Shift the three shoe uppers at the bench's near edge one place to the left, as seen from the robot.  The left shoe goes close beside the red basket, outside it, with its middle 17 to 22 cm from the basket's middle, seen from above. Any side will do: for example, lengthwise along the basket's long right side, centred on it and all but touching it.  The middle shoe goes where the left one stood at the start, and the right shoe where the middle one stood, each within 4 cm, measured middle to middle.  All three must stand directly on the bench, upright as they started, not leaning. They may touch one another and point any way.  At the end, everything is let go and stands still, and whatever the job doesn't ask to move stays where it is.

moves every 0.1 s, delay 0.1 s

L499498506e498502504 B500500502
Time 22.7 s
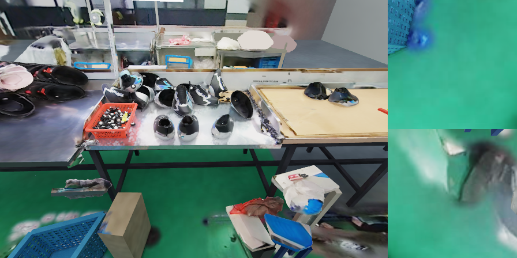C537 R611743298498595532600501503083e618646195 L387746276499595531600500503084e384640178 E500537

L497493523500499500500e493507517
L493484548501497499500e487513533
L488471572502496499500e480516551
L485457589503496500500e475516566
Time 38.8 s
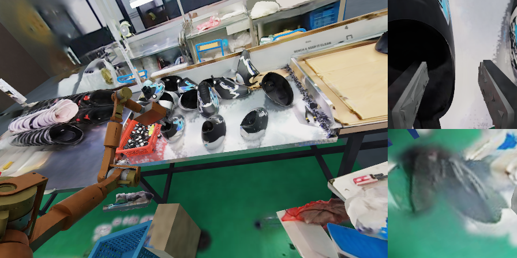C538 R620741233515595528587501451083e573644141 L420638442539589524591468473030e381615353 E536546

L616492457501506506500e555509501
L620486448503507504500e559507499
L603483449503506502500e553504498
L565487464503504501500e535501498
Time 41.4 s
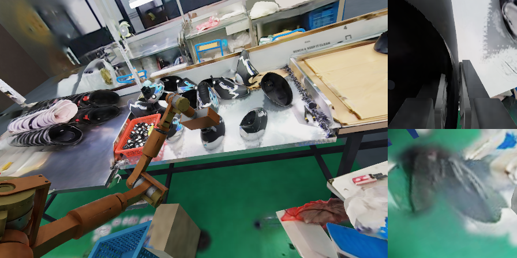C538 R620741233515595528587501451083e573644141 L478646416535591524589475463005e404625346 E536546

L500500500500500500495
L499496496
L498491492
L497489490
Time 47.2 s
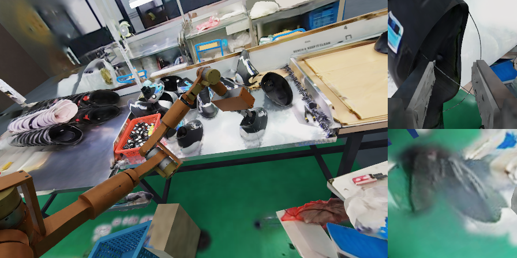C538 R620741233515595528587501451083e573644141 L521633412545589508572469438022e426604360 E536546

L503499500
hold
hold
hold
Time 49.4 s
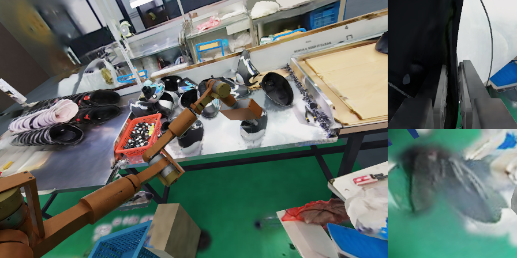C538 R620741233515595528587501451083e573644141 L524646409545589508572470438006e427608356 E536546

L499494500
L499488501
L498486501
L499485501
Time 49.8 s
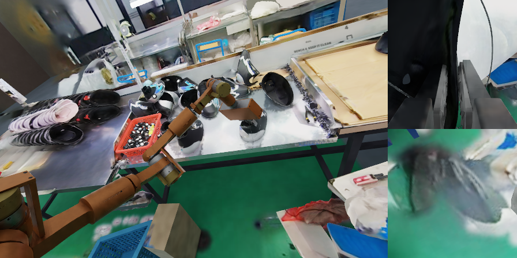C538 R620741233515595528587501451083e573644141 L524645409544590508573470438005e427608356 E536546

L499486502
L500488501
L500494500
hold
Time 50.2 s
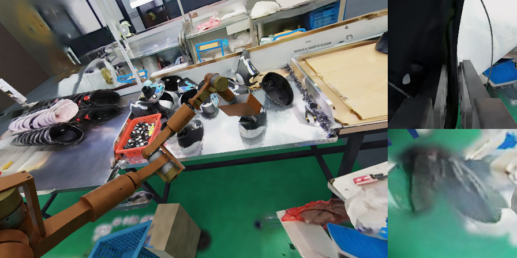C538 R620741233515595528587501451083e573644141 L524640409544590508572470438005e428606358 E536546

hold
hold
L493500501e495504498
L473501502499498499495e485515494
L448501505499495499495e472526488
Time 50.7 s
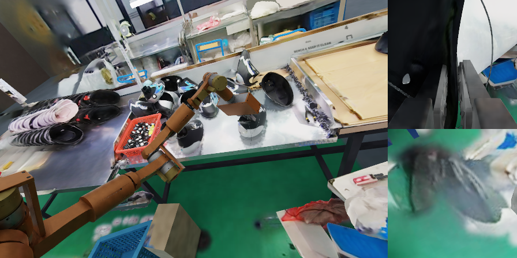C538 R620741233515595528587501451083e573644141 L522638409545589508572469438005e426608357 E536546

L427503508500491500495e464532483
L418502511500489501495e461531481
L423502509500490501495e466525482
L447501506500493501495e477516487
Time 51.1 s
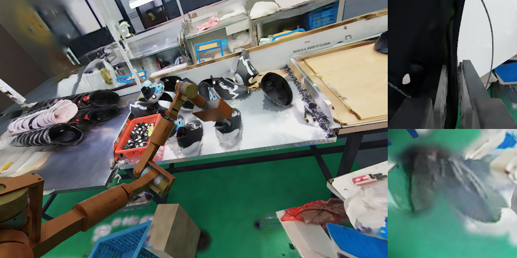C538 R620741233515595528587501451083e573644141 L492639413543589513580469448005e413618351 E536546

L478501502500497500495e490507494
L495500501
hold
hold
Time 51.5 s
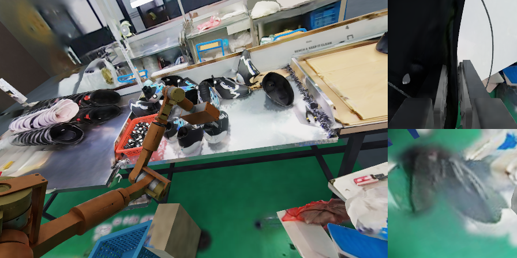C538 R620741233515595528587501451083e573644141 L481640415542590515582470452005e408622349 E536546

hold
L499507500
L499512500
L499514500
L498515500
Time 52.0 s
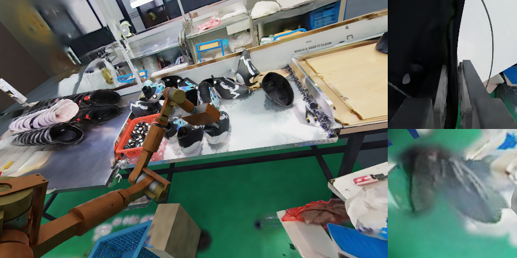C538 R620741233515595528587501451083e573644141 L482642415542589515582470451005e407623348 E536546

L498515500
L499512500
L501505499500500500514
L502500499500500500511
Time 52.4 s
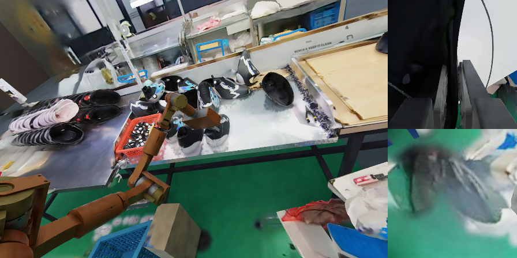C538 R620741233515595528587501451083e573644141 L481646415543589516582469451009e406624346 E536546

L501494499
L500488500
L499486501
L499486501
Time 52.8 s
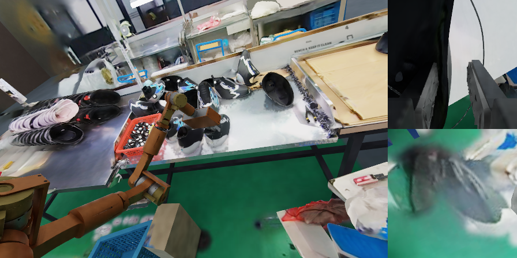C538 R620741233515595528587501451083e573644141 L481645414542589515582469452016e407624346 E536546

L499486501
L499485501
L499486501
L500487501500500500540
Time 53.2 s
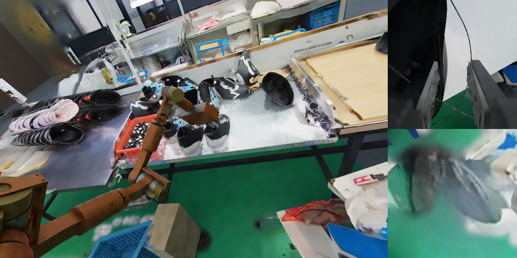C538 R620741233515595528587501451083e573644141 L481639414542589515582470451016e407622349 E536546

L500487500500500500540
L500487500500500500523
L500493500
hold
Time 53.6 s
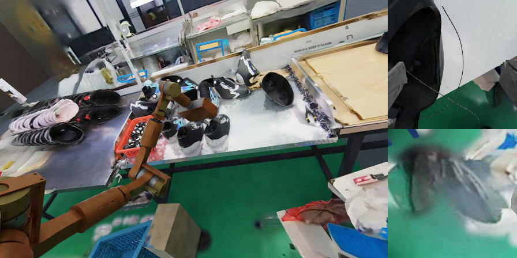C538 R620741233515595528587501451083e573644141 L481634415542589515582469451057e409620351 E536546

hold
hold
L506495493502500500500e508504496
L518482476505501499500e526511486
L527468458507501498500e546516474
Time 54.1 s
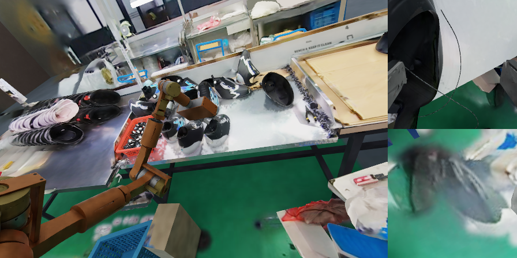C538 R620741233515595528587501451083e573644141 L482631413542589518582471451058e412621349 E536546

L525461449507498496500e556517466
L516464452506496494500e551514464
L508477466503496495500e534509473
L503492485e514503489
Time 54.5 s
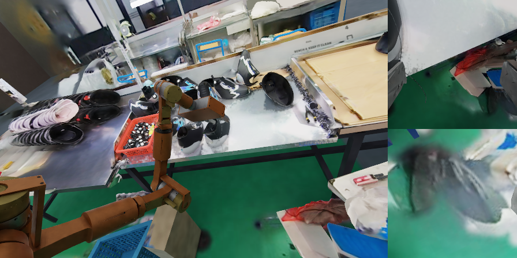C538 R620741233515595528587501451083e573644141 L490617394546584527582471451058e430626337 E536546

L501499497
hold
hold
hold
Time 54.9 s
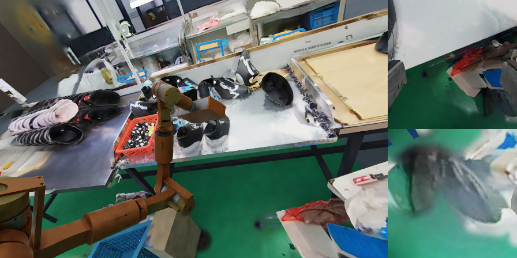C538 R620741233515595528587501451083e573644141 L490616391547584527582470452058e433627335 E536546

hold
hold
hold
hold
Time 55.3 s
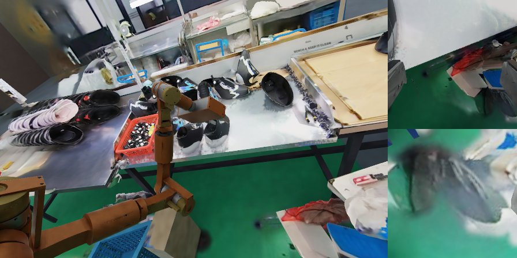C538 R620741233515595528587501451083e573644141 L490616391547584527582470452058e433627335 E536546

hold
hold
hold
hold
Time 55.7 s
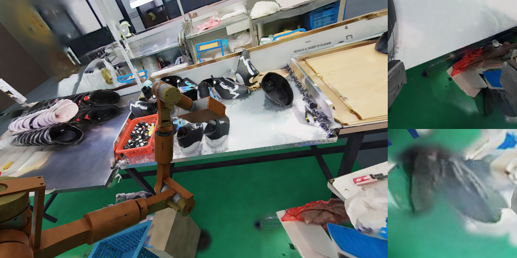C538 R620741233515595528587501451083e573644141 L490616391547584527582470452058e433627335 E536546

hold
hold
hold
hold
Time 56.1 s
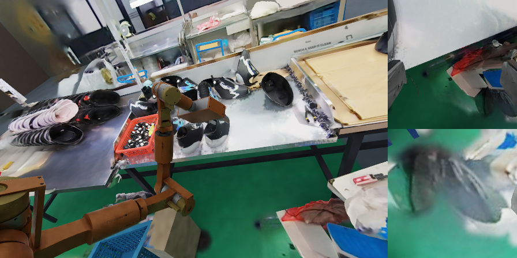C538 R620741233515595528587501451083e573644141 L490616391547584527582470452058e433627335 E536546

done
